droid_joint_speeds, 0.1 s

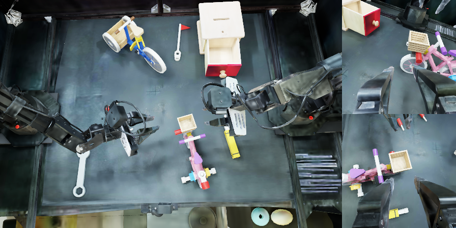R joints 19 -27 42 -24 36 31, -70 -129 198, 0 68 -74, 100 5 5, 33. L joints -29 7 44 -68 -52 25, -69 26 133, 31 -90 -30, -90 -38 22, 29. Camera -290 -27 914, 30 0 -95, -3 -100 -1

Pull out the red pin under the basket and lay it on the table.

[0.13, -0.05, 0.06, 0.31, -0.06, -0.37, 0.46, 0.03, 0.13, -0.32, -0.19, 0.32, 0.72, 0.49]
